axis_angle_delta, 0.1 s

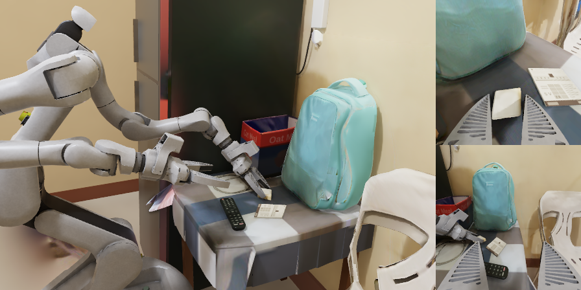R 347 -252 235, 94 2 -34, 2 -100 0, 119. L 639 -40 24, 50 -45 -74, -67 -75 0, 68. Camera 1 -1122 678, 35 87 -34, 93 -37 0

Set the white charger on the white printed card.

right gripper: 11.9
left position: 0.0 0.0 0.0; gripper: 2.7
